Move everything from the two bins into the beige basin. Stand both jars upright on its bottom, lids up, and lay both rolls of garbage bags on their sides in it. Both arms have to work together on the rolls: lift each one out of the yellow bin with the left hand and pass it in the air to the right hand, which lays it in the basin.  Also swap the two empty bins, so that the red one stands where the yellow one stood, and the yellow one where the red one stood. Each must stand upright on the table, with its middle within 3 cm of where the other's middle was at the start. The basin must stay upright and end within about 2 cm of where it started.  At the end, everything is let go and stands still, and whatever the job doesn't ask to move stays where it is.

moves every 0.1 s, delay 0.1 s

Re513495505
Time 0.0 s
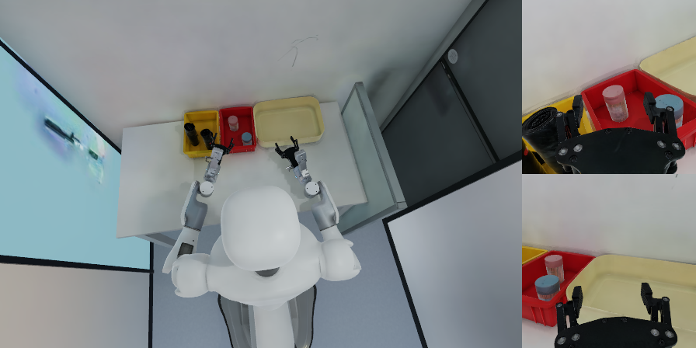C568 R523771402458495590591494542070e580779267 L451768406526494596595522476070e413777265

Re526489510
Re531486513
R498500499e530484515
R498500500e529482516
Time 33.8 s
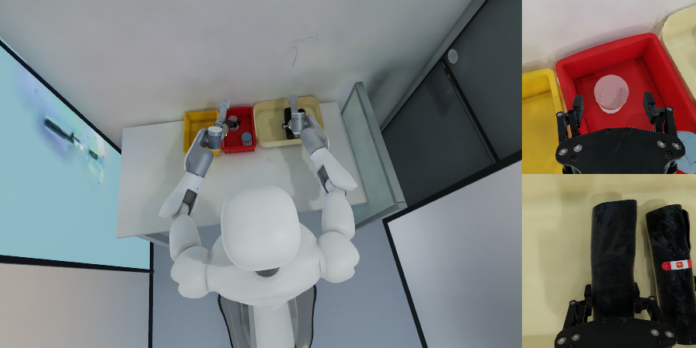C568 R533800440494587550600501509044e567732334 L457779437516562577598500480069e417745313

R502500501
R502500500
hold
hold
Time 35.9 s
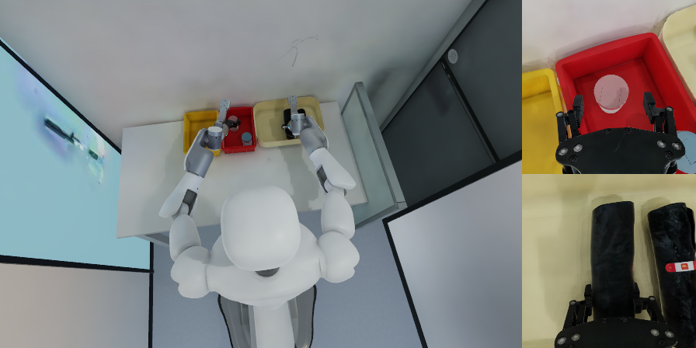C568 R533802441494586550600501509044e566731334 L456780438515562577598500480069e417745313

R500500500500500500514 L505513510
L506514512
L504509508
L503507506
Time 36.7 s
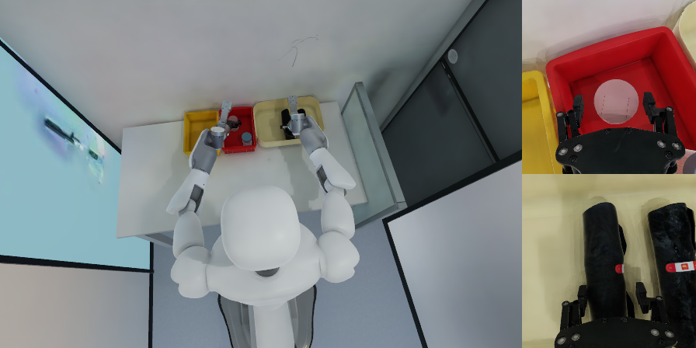C568 R533802441494586550600501509058e566731334 L457790443515562577598500481069e424743316

L504504503
L504502503
L504502503
L503502504
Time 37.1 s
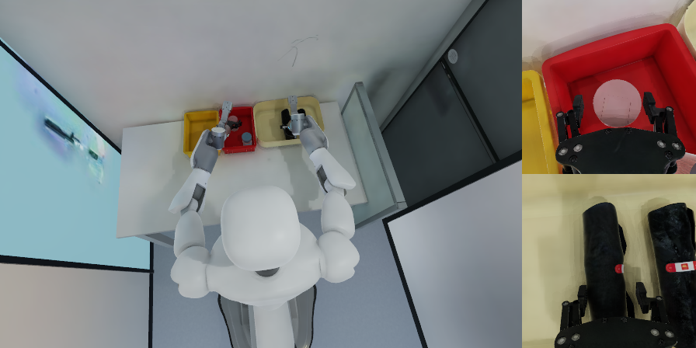C568 R533802441494586550600501509058e566731334 L457793444515562577598500481069e426743317

L504501503
L504498502501500500460
L504497501501500500460
L503497500501500500460
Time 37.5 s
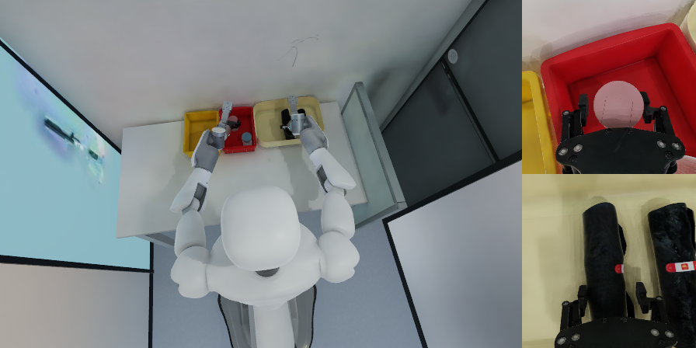C568 R533802441494586550600501509058e566731334 L457794445515562577598501481054e427742317

L503498500500501499460
L502498500500501499460
L500498501500500500460
L501498501
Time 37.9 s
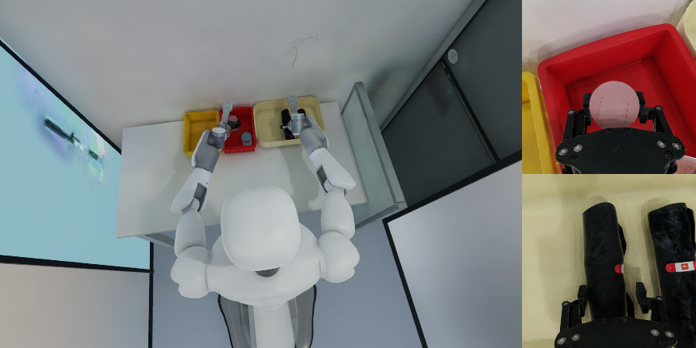C568 R533802441494586550600501509058e566731334 L458794445515562577598500480049e427743317

L501498501
L502498501
L502498501
L503498500
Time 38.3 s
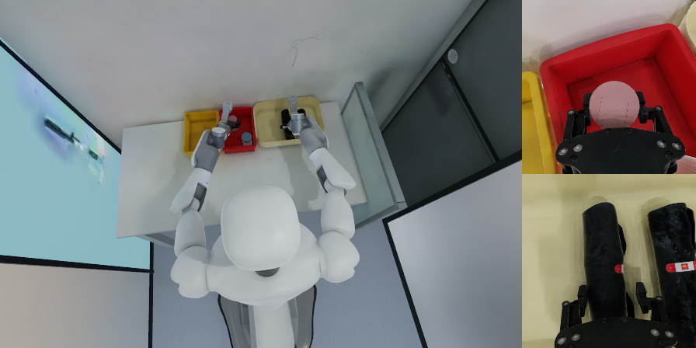C568 R533802441494586550600501509058e566731334 L457794445515562577598500481049e427742317

L503498500
L503498500
L502498500
L502498500
L502499501
hold
L502498501
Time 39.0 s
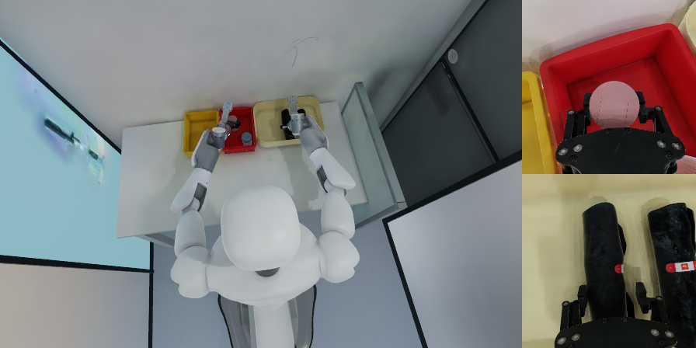C568 R533802441494586550600501509058e566731334 L457794445515562577598500481049e427742317

L503498500
L503498500
L503498500
L502498500
L502498500
hold
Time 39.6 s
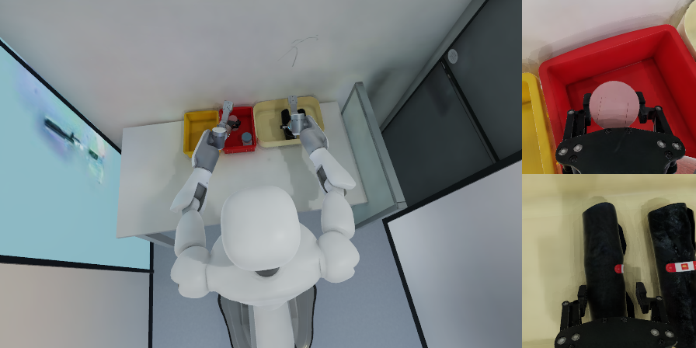C568 R533802441494586550600501509058e566731334 L458793445515562577598500480049e427742317

hold
hold
R500489497 L500486501
R501478495 L500473501
R502467493502499501500 L500453502
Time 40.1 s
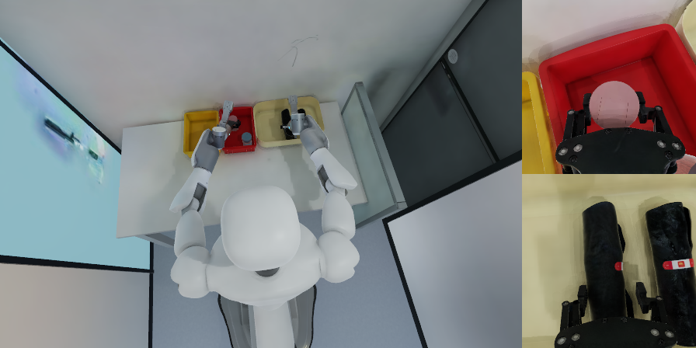C568 R534800440495586550600501509058e568731334 L458791444515563576598500480049e427742318

R504461492503499501500 L501444502
R509464491505498501500 L506447502
R512469491506497501500 L511455500502501499490
R516474490507498500506 L522473495501503499490
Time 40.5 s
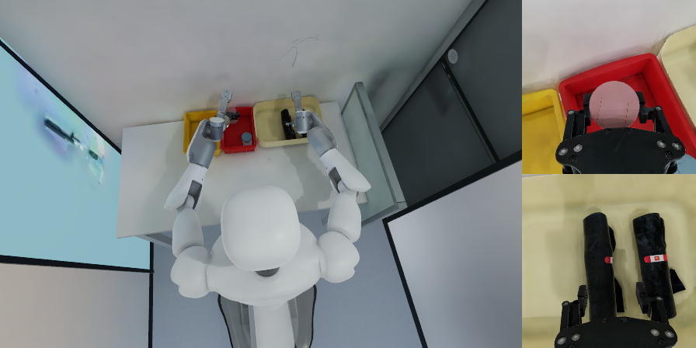C568 R537786436493584554599501511058e579730331 L459773444515562577598500480049e424737319

R516475490507498500506 L528485493501505500490
R515476489507497501507e532491484 L535494491500506500490
R516475490507497501500e531489483 L537497490500505500490
R514479492506497500500 L538499490500505500490
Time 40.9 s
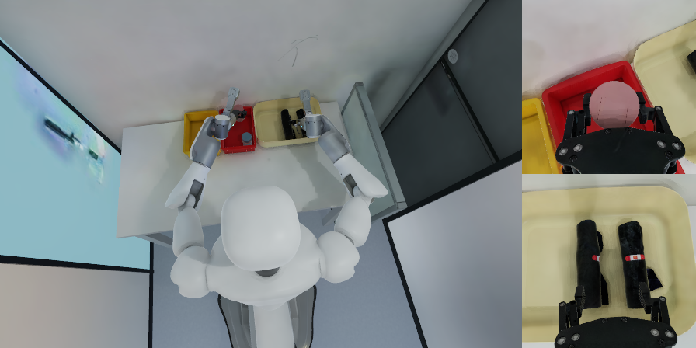C568 R544776433491578562599501514065e592729325 L469767442519562576597500475049e425737319

R510483494505498500500 L538500489500506499490
R505491497 L537500489500506499490
R501497499 L536500489500505500490
R498500499 L537500489500505500490
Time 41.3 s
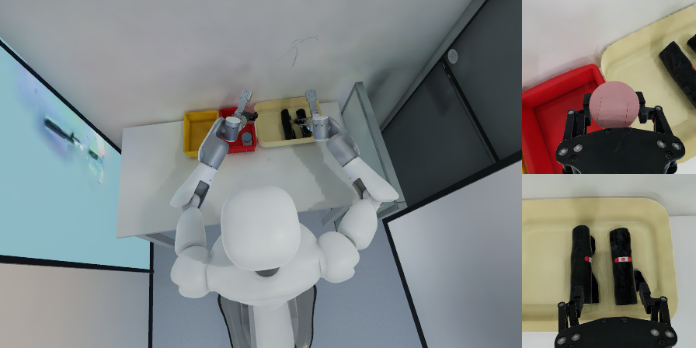C568 R548770431490574566599500516066e599727321 L483767439525562575595500468049e430738320

L538500489500506500490
L537500489500506500490
L537499490500505500490
L532503492500504500490
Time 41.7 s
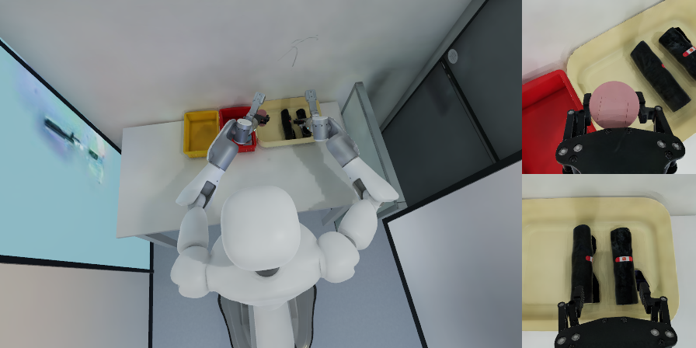C568 R548770431489574566599500516066e599727321 L497767435530562572592500461049e435738321

L528506493500504500490e508495502
L517517495e503499500
L507524499
L503533499
